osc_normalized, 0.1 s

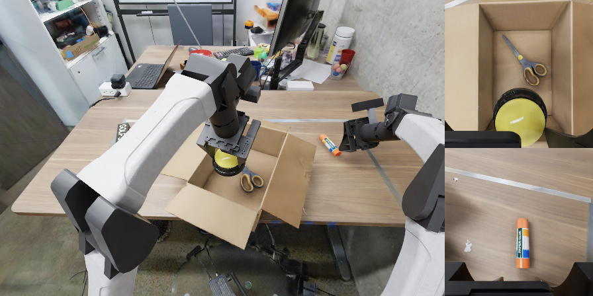R 531 -399 74, 64 23 -73, 31 -95 -3, 46. L 355 31 215, 33 -15 -93, -40 -92 1, 70. Camera 17 26 616, 68 2 -73, 2 -100 -1

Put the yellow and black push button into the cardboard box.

[-0.001, 0.001, -0.002, 0.000, 0.000, 0.000, -0.25, 0.000, 0.000, 0.000, 0.000, 0.000, 0.000, -0.49]
